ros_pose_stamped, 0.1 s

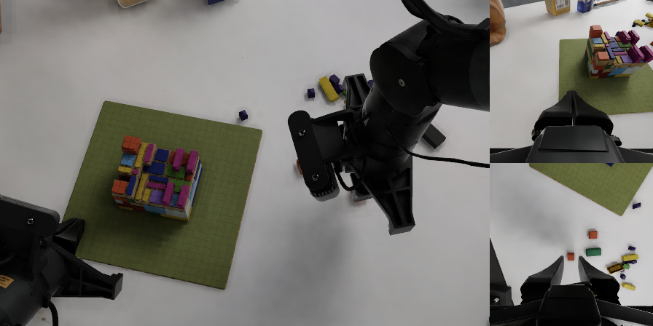R 230 -174 46, 0 7 -100, 100 -6 0, 26. L 271 132 13, 62 -40 -68, -54 -84 0, 0. Camera 8 -3 688, 39 -9 -92, -27 -96 -2
right_pose: {position: {x: 0.2299, y: -0.1745, z: 0.0463}, orientation: {x: -0.728, y: -0.685, z: -0.025, w: 0.025}}
right_gripper: {position: 0.0255}
left_pose: {position: {x: 0.2711, y: 0.1324, z: 0.0133}, orientation: {x: 0.879, y: -0.257, z: 0.385, w: 0.112}}
left_gripper: {position: 0.0000}

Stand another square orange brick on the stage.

right_pose: {position: {x: 0.2280, y: -0.1812, z: 0.0438}, orientation: {x: -0.723, y: -0.690, z: -0.027, w: 0.023}}
right_gripper: {position: 0.0270}
left_pose: {position: {x: 0.2675, y: 0.1345, z: 0.0094}, orientation: {x: 0.886, y: -0.257, z: 0.371, w: 0.109}}
